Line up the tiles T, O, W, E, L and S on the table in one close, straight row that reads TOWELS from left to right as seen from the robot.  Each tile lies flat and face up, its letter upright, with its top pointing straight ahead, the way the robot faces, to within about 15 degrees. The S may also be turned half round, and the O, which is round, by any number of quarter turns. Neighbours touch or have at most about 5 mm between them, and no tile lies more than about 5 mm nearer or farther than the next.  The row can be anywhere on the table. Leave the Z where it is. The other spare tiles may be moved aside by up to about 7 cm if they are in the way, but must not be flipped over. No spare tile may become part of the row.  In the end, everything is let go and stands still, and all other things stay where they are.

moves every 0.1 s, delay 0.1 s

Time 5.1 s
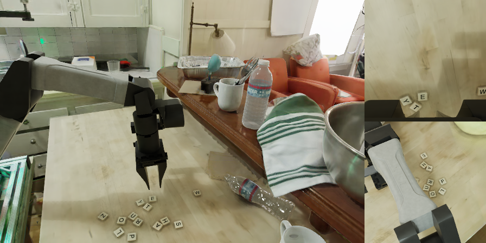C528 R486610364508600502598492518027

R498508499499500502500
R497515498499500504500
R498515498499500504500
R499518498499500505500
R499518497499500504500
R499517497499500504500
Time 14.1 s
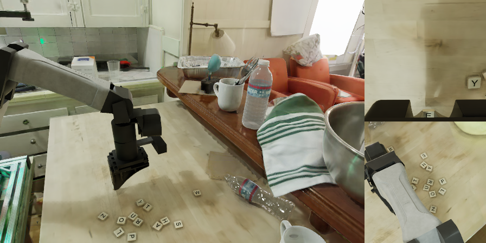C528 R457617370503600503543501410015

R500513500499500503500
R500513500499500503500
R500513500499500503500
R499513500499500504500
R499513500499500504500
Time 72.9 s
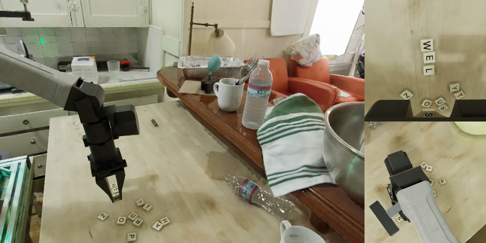C528 R462610352512599495591491539015

R502493514502500495500
R504495512501500496500
R505495512501500497500
R506496512
R506498511501499498500
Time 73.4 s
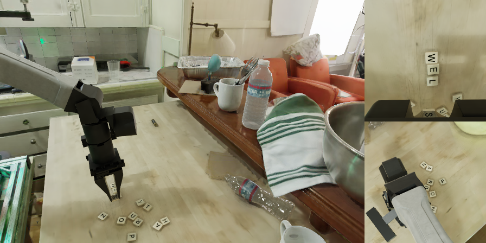C528 R461612355512599495591491541015

R506500509
R506501509500499499500
R506501509
R506498509
R506495507
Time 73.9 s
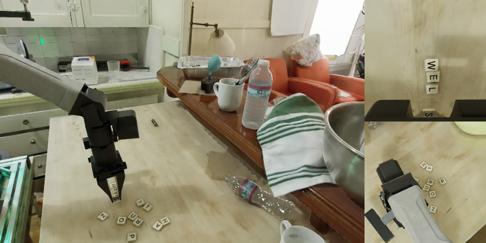C528 R461616357509599495590494542015

R506493506
R505493506
R505493506
R506493506
R505493505
R505493504
R505493502
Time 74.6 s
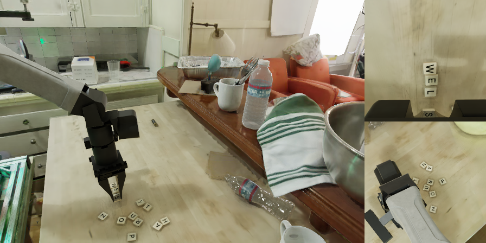C528 R462616358510599495590493543015

R505493502
R505493501
R505493501
R505493501
R505494501
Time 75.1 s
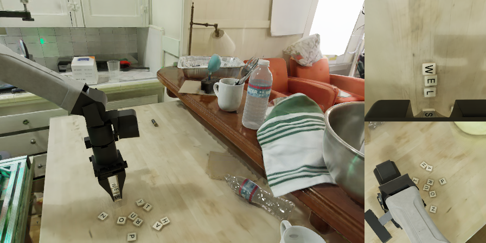C528 R462615358510599495590493542015

R503495501
R502497500
R501498500
R501498500
R500498500
R500498500
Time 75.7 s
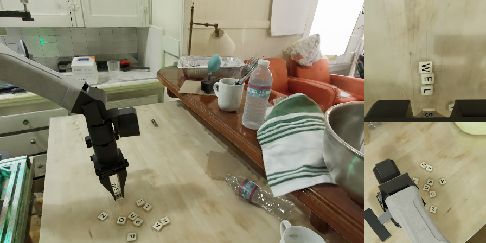C528 R463615358512599495590491542015

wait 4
R500506501500500502500
R500510501500499503500
R500512502499499504500
R499515502499500505500
R499518501499500505500
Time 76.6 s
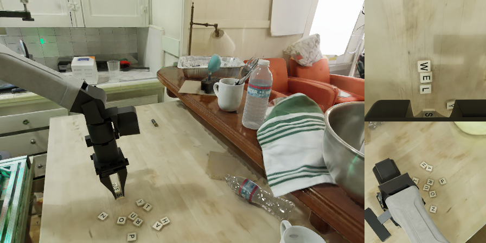C528 R463614359513599496590490542015

R497521500499500506500
R496521500498500507500
R494521499498500507500
R495519499498500506500
R496515499499500505500
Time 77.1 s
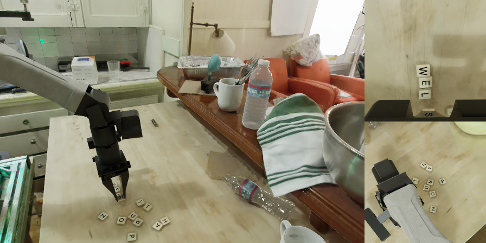C528 R464617359510599495590493543015

R495515499499500505500
R495515499499500505500
R495515499499500505500
R495515499499500505500
R496512499499500504500
R497507499
R498503500
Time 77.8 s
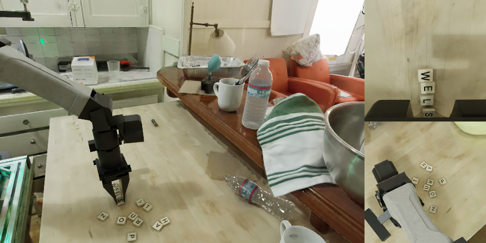C528 R463620359507600494590496543015

R498502500
R498502500
R498502500
R498502500
R498502500
R498501500
R498501500
R498501499
R498501499
R498501499
R496501501499500501500
R494501503498500502500
R494501505
R494500504
R495500501
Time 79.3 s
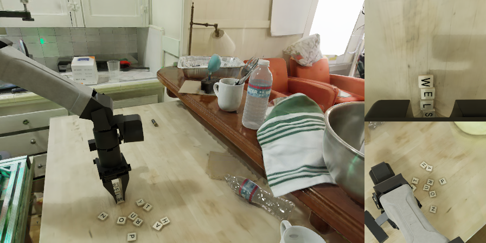C528 R462620361506600494590497544015

R496500498
R497500497
R497500497
R497500497
R497500497
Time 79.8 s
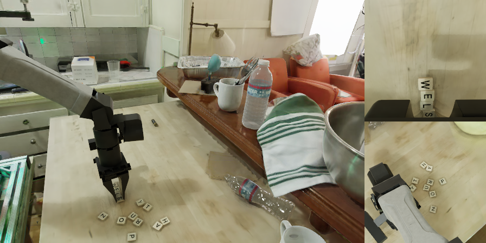C528 R462620361506600494590497543015

R498500498
R499500498
hold
hold
hold
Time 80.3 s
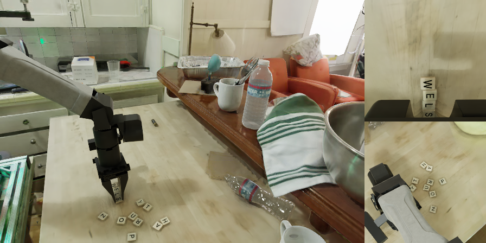C528 R461620361505600493590498543015

hold
R499500500500500500514
R499500500500500500514
R500500500500500500510
hold
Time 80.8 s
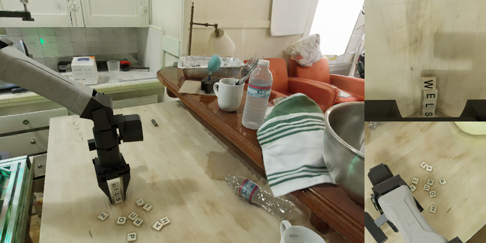C528 R461620361505600493590499543028

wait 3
R505479502502500493500
R510459503504500486500
R509453502505504484500
R507454502506508484500
R503471499506516490500
